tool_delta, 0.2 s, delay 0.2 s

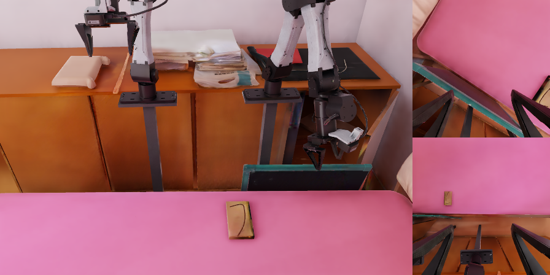R -244 351 845, 3 89 -46, -100 1 -4, 98. L 375 696 823, 17 93 -34, -81 -7 -58, 98. Camera 855, 0 59 80, 100 0 0

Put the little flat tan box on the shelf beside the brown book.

R500500500 L469612529496511548501
